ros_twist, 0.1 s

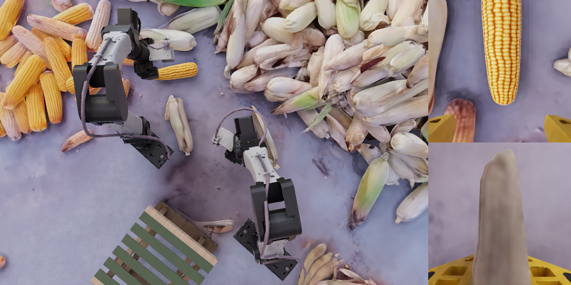R 183 26 54, -10 24 -97, 98 20 -5, 23. L 218 415 135, 21 -17 -96, -65 -76 0, 64. Camera 78 4 1186, 7 8 -99, 66 -75 -1

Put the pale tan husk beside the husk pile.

right_twist: {linear: {x: 0.001, y: 0.006, z: -0.001}, angular: {x: -0.03, y: 0.00, z: -0.02}}
right_gripper: {position: 0.000}
left_twist: {linear: {x: 0.000, y: 0.000, z: 0.000}, angular: {x: 0.00, y: 0.00, z: 0.00}}
left_gripper: {position: 0.064}
